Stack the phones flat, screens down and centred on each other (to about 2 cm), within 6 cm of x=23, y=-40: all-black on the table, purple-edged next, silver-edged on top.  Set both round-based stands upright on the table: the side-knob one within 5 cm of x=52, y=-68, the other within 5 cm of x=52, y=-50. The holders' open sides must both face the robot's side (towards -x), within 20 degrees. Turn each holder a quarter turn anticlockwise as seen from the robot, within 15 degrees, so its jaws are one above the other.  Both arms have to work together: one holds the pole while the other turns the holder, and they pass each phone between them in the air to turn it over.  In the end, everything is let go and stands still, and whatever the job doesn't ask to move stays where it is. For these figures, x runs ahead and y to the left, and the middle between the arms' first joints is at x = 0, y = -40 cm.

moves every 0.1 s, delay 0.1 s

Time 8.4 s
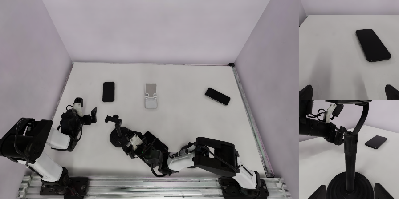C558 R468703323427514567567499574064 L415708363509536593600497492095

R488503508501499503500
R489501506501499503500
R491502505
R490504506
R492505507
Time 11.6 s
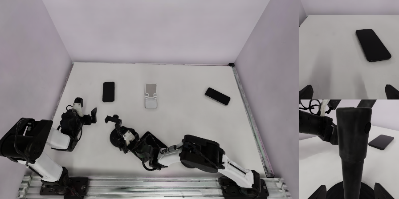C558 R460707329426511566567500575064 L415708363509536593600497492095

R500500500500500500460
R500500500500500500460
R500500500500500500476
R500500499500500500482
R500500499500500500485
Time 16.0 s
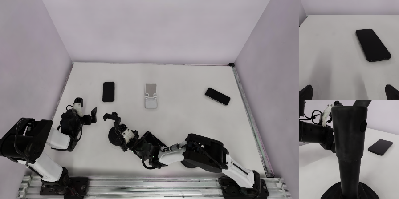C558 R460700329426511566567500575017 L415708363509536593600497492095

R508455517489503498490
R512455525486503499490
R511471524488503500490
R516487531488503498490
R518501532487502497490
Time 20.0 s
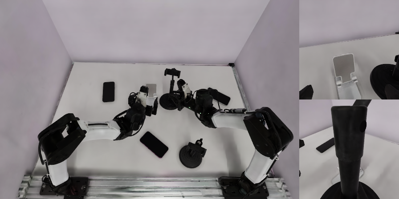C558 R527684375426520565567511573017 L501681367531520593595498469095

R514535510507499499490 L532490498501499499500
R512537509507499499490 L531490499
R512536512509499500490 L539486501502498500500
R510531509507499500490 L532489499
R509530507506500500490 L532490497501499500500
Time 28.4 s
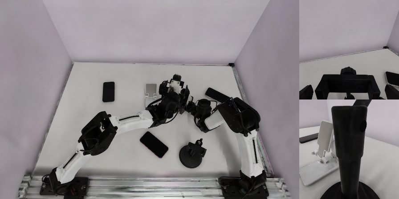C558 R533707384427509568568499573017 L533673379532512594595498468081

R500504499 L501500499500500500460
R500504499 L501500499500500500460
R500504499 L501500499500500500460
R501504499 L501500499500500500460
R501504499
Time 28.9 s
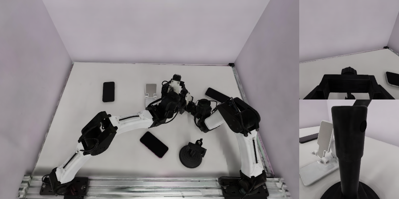C558 R533707384427509568568499573017 L533673380531512594595498469069

R501504499
R500504499
R500504499
R501504499
R501504499
R500504499
R500504499
R500504499
R501504499
R501504499
R501504499
R500504499
R500504499
R500504499
R500504499
R500504499
R500504499
R501504499
R501504499
R500504499
R500504499
R500504499
R501504499
R500504499
R500504499 L500500500497499493490
R500504499 L500499500495498486490
R501504499 L500500500490497473490
R501504499 L500500500486496461490
R500504499 L500500500483495450490
R500504499 L500500500480494443490
R500504499 L500500500478493439490
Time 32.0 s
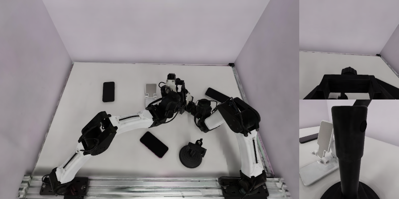C558 R533707384427509568568500573017 L533673380531512594588460476069

R500503499 L500500500478493436490
R500504499 L500499500478493436490
R500504499 L500500500478493436490
R501504499 L500499500479493441490
R501503499 L500499500481494445490
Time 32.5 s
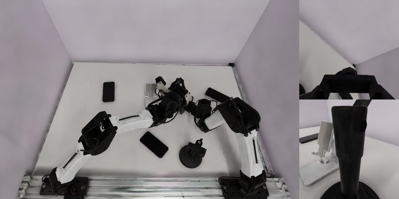C558 R533707384427509568568500574017 L533673380531512594544410497069

R501504499 L500499500484495455490
R501504499 L500499500487496462490
R501504499 L500499500491497473490
R501504499 L500499500494498482490
R501504499 L500499500497499489526
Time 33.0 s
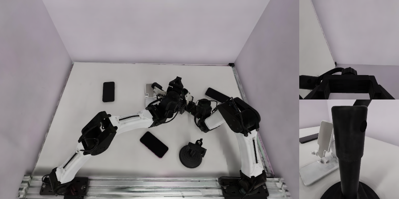C558 R533707384427509568568500574017 L533673380531512594507401511069

R501503499 L500499500498499492526
R501503499 L500499500499499494524
R501503500 L500498500499499496500
R501503499 L499497500500500497500
R501503499 L499496500500500497500
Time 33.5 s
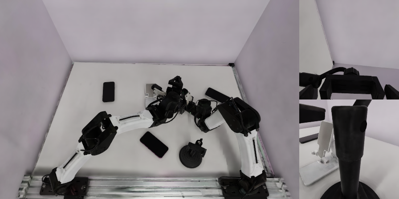C558 R533707384427509568568500574017 L534674380531513594502401513093

R501503499 L499496500
R501503500 L498496496
R501503499 L497495493
R501503499 L493494484
R501503499 L489494475
R501498500501500500490 L486490467
R501494501501501501490 L486483463
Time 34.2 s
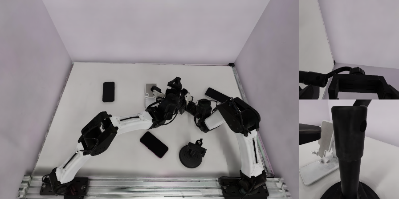C558 R533707383426509567567498574017 L532675377531513594502401513094

R501494501 L490484468
R500488501502501502490 L492484476501499497500
R500482502503501502490 L490480487502497496500
R500479502504501502490 L486477492502496495500
R500475503505501503490 L486474493502496494500
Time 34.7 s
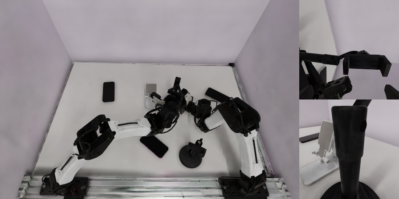C558 R533707383427509567567499574017 L532678369533516593505401515094

R500473503506501503490 L487474492502497494500
R500472503506501503490 L489474492502497494500
R500469503507500504490 L490475492502498495500
R500466503508500504490 L491476493502498495500
R499463503509500504490 L491477493502498495500
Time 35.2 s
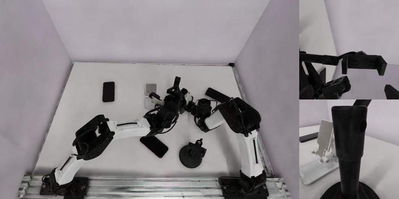C558 R533707384427510567568499574017 L531677369532515593504401515094

R498462503509500504490 L491477493502498495500
R498462502510500505490 L491476493502498495500
R499462503510500505490 L491477494502498495500
R499462503511500505490 L491477494502498495500
R499462503511500505490 L491477493502498495500
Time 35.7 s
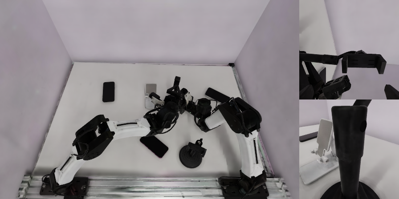C558 R533707384427511568568500573017 L531677369532515593504401515094

R499462503511500505490 L491476493502498495500
R499462503511500505490 L491477493502498495500
R499462503511500505490 L491476494502498495500
R498462502510500505490 L491476494502498495500
R498463502510500505490 L491476493502498495500
R499464502510500505490 L491477493502498495500
R499468503510500505490 L491477493502498495500
R499472502509500504490 L491477494502498495500
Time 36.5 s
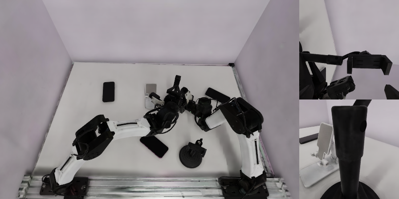C558 R533705384427510568568499573017 L531677369532515593504401515094

R499473502509499504490 L491477493502498495500
R499473502509499504490 L491477493502498495500
R499472502509499505490 L491477493502498495500
R498472501510499505490 L491477493502498495500
R498471501510499505490 L491477493502498495500
R498472501510500505490 L492476495502498495500
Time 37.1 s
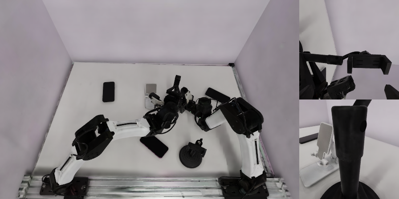C558 R534705384427511568568499573017 L530676368532515594504401515094

R498471502510500505490 L495480497502498496500
R498472502510500505490 L497490499502499498500
R498471502510499505490
R498471502510499505490 L500506500
R498471502510499505490 L500506500
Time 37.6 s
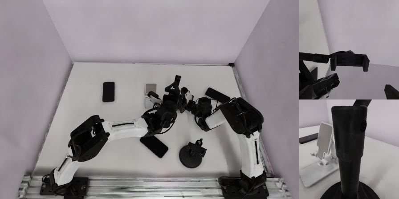C558 R534705384427511568568499573017 L529670367531511594498401512094

R498471502510499505490 L500506500
R498471502510499505490 L500506500
R498472502510500505490 L500506500
R498472502509500504490 L500507500
R498475502509500504490 L500506500
R499478502507500504490 L500505501
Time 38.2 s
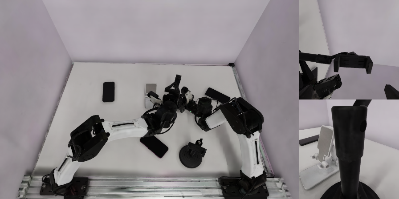C558 R533703384427508568568498573017 L529670367531511594499401512094

R500482502506500503490 L500504501
R500485501506500503490 L500504501
R500485501506500503490 L500504500
R500483502504499502490 L497505501498501503500
R500482503503498502490 L493506502497502506500
R502477506501495500490 L483507504494505511500
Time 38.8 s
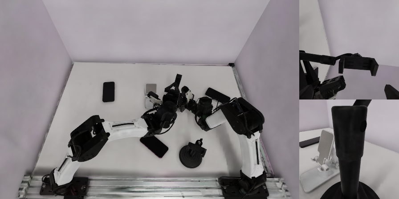C558 R533701384427507568568498573017 L529671367531512594500401512094

R504474510499491499490 L473507506492508516500
R505474516498487498490 L465508507489511520500
R503473522498484498490 L460511510488512522500
R497484524498482497490 L460520509486513524500
R492496522496480497490 L462530506484515527500
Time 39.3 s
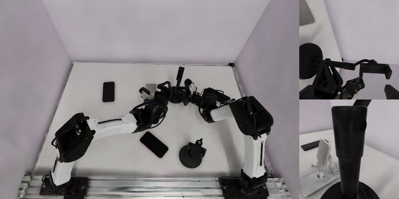C558 R536692391421509560560498580017 L516670369535526590517404521094

R487512520496479498490 L464538505483516528500
R486529519495479498490 L463541505482517528500
R487549514493483497490 L461540508482517528500
R490560508490486496490 L460539509482517527500
R494555502491490497490 L460535510482518526500
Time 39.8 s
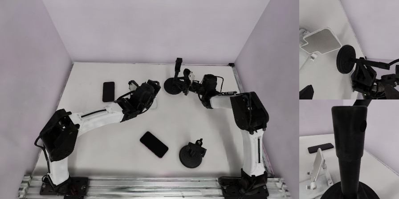C558 R533693400411509545545496589017 L501681374536552578546418534094

R495543500495493498490 L462528511483518524500
R497528500498495500490 L475515508488515517500
R499524501499496500490 L475517508488515516500
R499524501499497500490 L472524507486515517500
R499522502500497500490 L474525507487514516500
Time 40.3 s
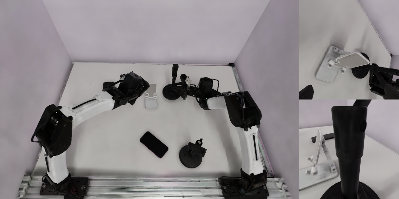C558 R532702399410513541541500591017 L488685378533569565566434536094

R499524501 L467528511486513516500
R499524501 L463534509485514518500
R499523501500497500490 L466534507485513517500
R499520501 L464533507485514517500
R499517501 L462532506484514516500
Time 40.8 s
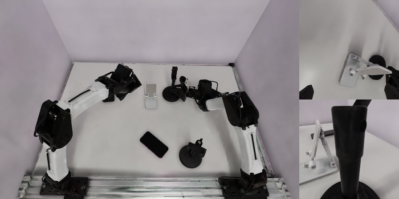C558 R532707399410513541541501591017 L474689384527580553580450534094

R500517501 L464530505485514515500
R500517501 L461532506484513516500
R500517501 L459534505484513516500
R500517501 L462533504484513515500
R500517501 L460535504483513516500
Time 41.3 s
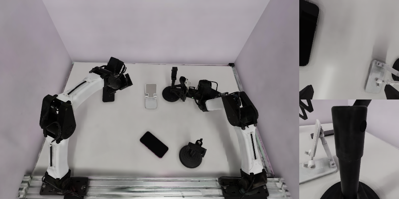C558 R531707399409513540541500591017 L460695389518589541591469529094

R500517500 L459536505483513516500
R501516500 L461535506484512515500
R501516498496499499490 L463536502484511514500
R501516498496500499490 L466534499485510513500
R501517498496500499490 L470530498487509512500
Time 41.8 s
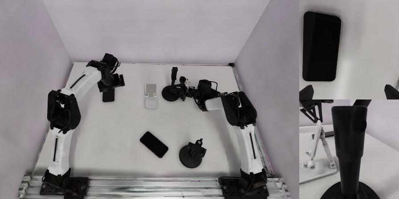C558 R531707400408511539539498592017 L448703394509595529597485520094

R501516498496500499490 L474526497488507510500
R502517499495500499490 L477524497489506509500
R502517499495501499490 L480521497490504507500
R502517499495501499490 L482521496491503506500
R502517499495501499490 L482520495491502506500
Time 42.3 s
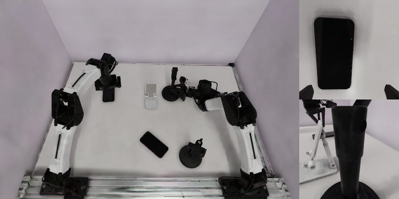C558 R531707400408510538538498592017 L443707396503597524599493514094

R501517499495501499490 L483520495491502505500
R502517499495501499490 L483520497491502505500
R502517499495501499490 L483521496491502505500
R502517499495501499490 L485519495492501505500
R501517499495501499490 L487517493492500504500
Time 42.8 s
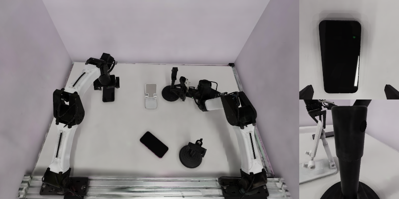C558 R531707400408510538538498592017 L440709397501598521599497511094

R502517499495501499490 L489515493493500503500
R502516499495501498490 L491514494493500502500
R501517499495501498490 L491515494493500502500
R501517499495501498490 L491515494493499502500
R501517499495501498490 L491515494493499502500
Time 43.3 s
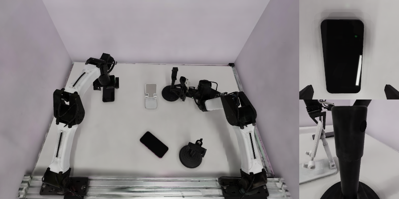C558 R531707400408510538538498592017 L440709397500598521599498510094

R501517499495501498490 L491515494493499502500
R501517499495501498490 L491515494494499502500
R501516499495501498490 L491515494494499502500
R502516498495501498490 L491516494494499502500
R502516498495501498490 L491516494493499502500
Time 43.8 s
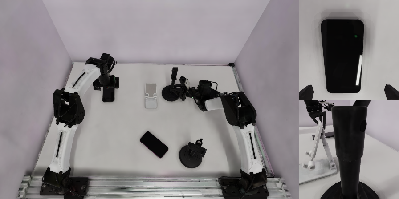C558 R531707400408509538538498592017 L439709397500598521599498511094

R502516498495501498490 L491516494494499502500
R502516498495501498490 L491515494494499502500
R502516498495501498490 L491516494494499502500
R502516498495501498490 L491516494494499502500
R502516498495501498490 L491516494493499502500
R501515498495500498490 L491516494493499502500
R501515497495500498490 L491516494494499502500
R501515497495500498490 L491515494494499502500
R501515497495500498490 L491515494494499502500
R501515497495500498490 L491515494494499502500
R501515497495500498490 L491515494494499502500
R501515497495500498490 L491516494494499502500
R501515497495500498490 L492515494494499502500
R501515497495500498490 L493513494494500502500
R501515497495500498490 L496510495495500501500
R501515497496500498490 L497506496496500501500
R501515497495501498490 L498504498
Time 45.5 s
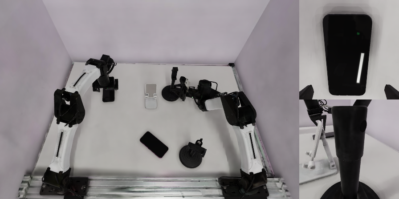C558 R531707400408509538538498593017 L438712396498599517599500511094

R501515497495501498490 L498503498
R502515497495501498490 L498503498
R501515497495501498490 L498503498
R501515497495501498490 L498503498
R501510498496500498540 L498503498
R501505498497500499540 L498504498
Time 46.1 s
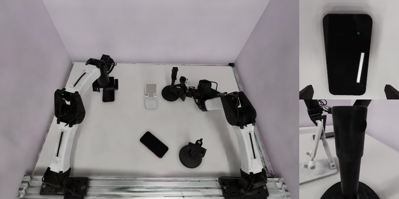C558 R531707400408510538538498592021 L438712396498599517599500511094

R500496498498500499540 L498504498
R500477500501500501521 L498504498
R503468499503500502517 L498504498
R506462498504500503509 L498504498
R516455494505500503500 L498503498
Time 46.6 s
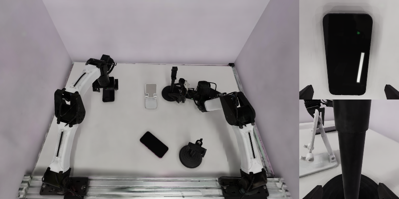C558 R532712399409514538538501592074 L438712395498599516599500511094

R523450490505500503500 L498502499
R520449490506499503500 L498502499
R517448490506498503500 L498502499
R512453489506497503500 L498502499
R510460486504496503500 L498502499
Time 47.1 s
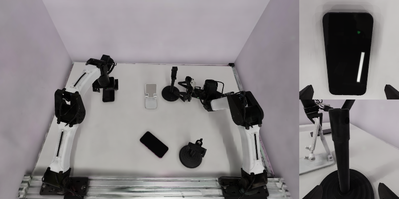C558 R540705398410513541541500591074 L438712395498599516599500511094

R510462487504496503500 L498502499
R509463488504497503500 L498502499
R506464489504497502500 L498502499
R507463488504497502500 L498502499
R508461488504497502500 L498502499
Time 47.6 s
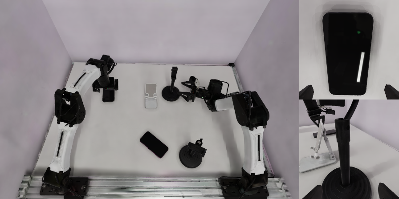C558 R544703397410513541541500591074 L438712395498599516599500511094

R507464489504497503500 L498502499
R504467491504497503500 L498502499
R500470492503497502500 L498502499
R498472491503497502500 L498502499
R498472491503497502500 L498502499
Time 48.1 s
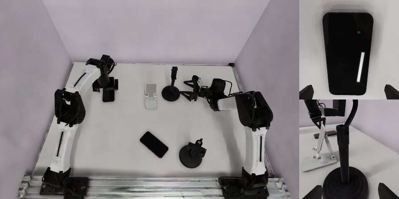C558 R546701396410513541541500591074 L438712395498599516599500511094

R497471492504497503500 L498502499
R497471492504497503500
R498470492504497503500
R498470492504497503500
R498470492504497502500
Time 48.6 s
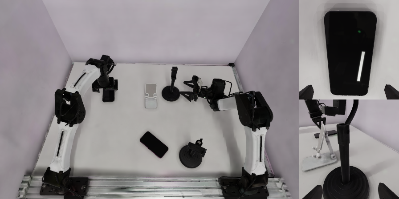C558 R546701396409513540540500592074 L437713395498599515599501511094

R498470492504497502500
R498470493504497503500
R498470493504497503500
R498470493504497503500
R498470493504497503500
R498470493504498503500
R498470493504498502500
R498470493504498502500
R498470493504498503500
R498470493504498503500
R498470493504498503500
R498470494504498502500
R498470494504498502500
R498470494504498503500
R498470494504498503500
R498469494504498503500 L501503500
R498470494504498502500 L502506500501500499500
R498469494504498502500 L502509500502501499500
R498470494504498503500 L502512500
R498469494504498503500 L503508501503501499500
R498469494504498503500 L504500505505501499500
R498469494505498503500 L505499505506501498500
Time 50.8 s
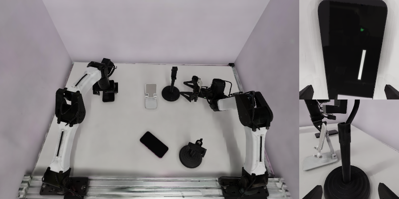C558 R546701395409513540540500592074 L437719394497599513599501511094

R498469494505498503500 L505498504506501499500
R498469494505498503500 L504498503506500499500
R498469494505498503500 L505493506507500498500
R498469494505498503500 L504491507508500498500
R498470495505498502500 L504494506507500499500
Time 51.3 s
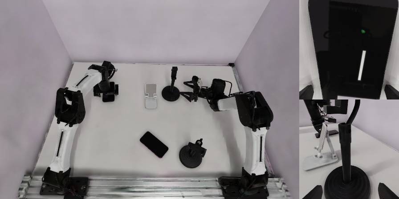C558 R546700395409513540540500592074 L437722394498599514599501511094

R498475496504498502500 L503497505506500499500
R498485498502498501500 L500500500500500500500
R499496498 L500500500
R499501498
hold
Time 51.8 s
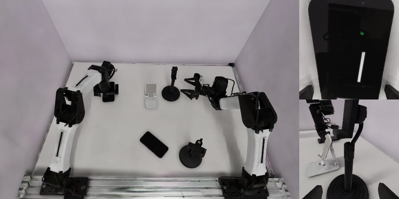C558 R546693394408509539538496592074 L437722395498599516599500511094

L501500498
L501500498
L501500499500500500464
L501500500501500500464
L501499500501500500477
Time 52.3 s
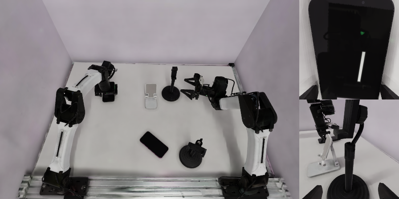C558 R546693394408509538538497592074 L437722394498599515599500511072

L501500500501500500488
L501500500501500500488
L501500500501500500488
hold
hold
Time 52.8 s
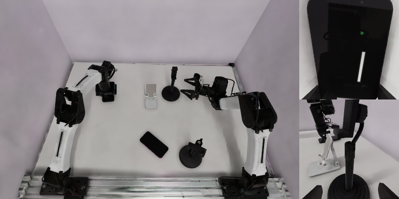C558 R546694394408510538538498592074 L437722394498599515599500511072

hold
hold
hold
R498495496501500501500 L500495500
R497491493501499501500 L500490500
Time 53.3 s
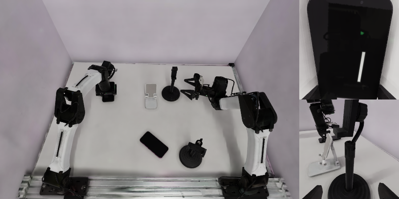C558 R546694394408510538538498592074 L437722394498599515599500511072

R493482482501497503521 L502478499501501499490
R491472475503496504520 L505466498502502498490
R486464466504494506513 L515456494506506494490
R482459462505493506500 L524444491510509490490
R481459461505493507500 L535436486515513486490
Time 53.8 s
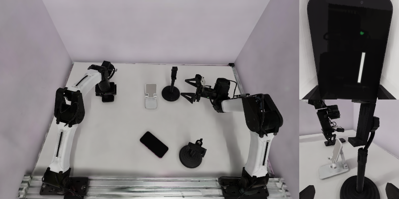C558 R544686384406507534535501594094 L437721391499599514600500509072

R481460461505493507500 L545431488521516482490
R482462461504493507500 L550432491524518479490
R483463461503493507500 L551437492525518478490
R483463461503493507500 L551441494525518478490
R483463462503494508500 L550443493525519478490
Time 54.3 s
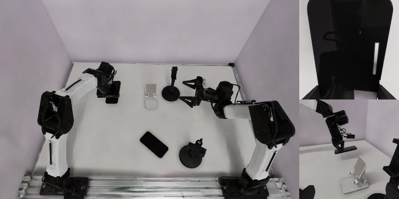C558 R538672369403499526526502597094 L450706381519594528598483490072

R484464462503494508500 L552440493525519477490
R484466462502494508500 L553436493526520476490
R485466462502494508500 L553433493526520476490
R485465463502494508500 L553432492527520475490
R485465463502493508500 L552431490526520475490
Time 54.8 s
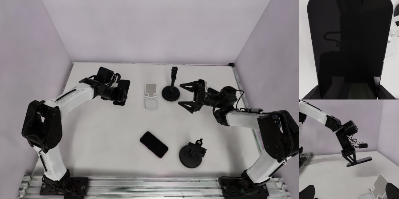C558 R532658352402490515515501599094 L463695374543582538589469468072

R486466463501493508500 L552431488526520475490
R490478476500496506500 L541440495522516479490
R490479477500497506500 L540439492523516479490
R489478476500497506500 L540439488524517478490
R487474471499496507500 L542436479525519477490
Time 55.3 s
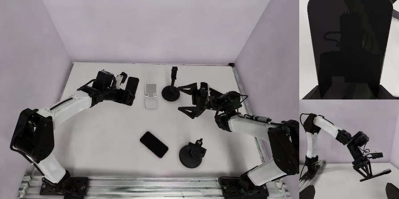C558 R528647339402483505505500600094 L474687368561567542577461450072

R490478480500498506500 L536439484522516480490
R491478483499499507500 L537434483524517479490
R488483490498501506500 L535433481526517478490
R482483491497501505500 L536434474527519476490
R485487496498502504500 L531439478523516480490
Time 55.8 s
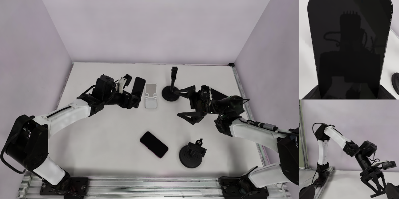C558 R524638328403477496496499600094 L484679360577550541562459433072

R484489505498504503500 L531434477525517479490
R482489512498505502500 L530431475526517478490
R483490513498505502500 L524439478523515480490
R484492514498505502500 L526437472524516479490
R487497515498506501500 L526434470526517478490
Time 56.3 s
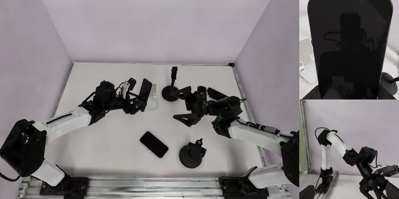C558 R520634325403475494494500600094 L492672353588533535546462420072

R489499515499506501500 L521439474523514481490
R490500515499505501500 L522435469524516480490
R492501515499505501500 L521432467526517478490
R492501514499505501500 L516439472523514481490
R493502514499505501500 L516439468524515480490
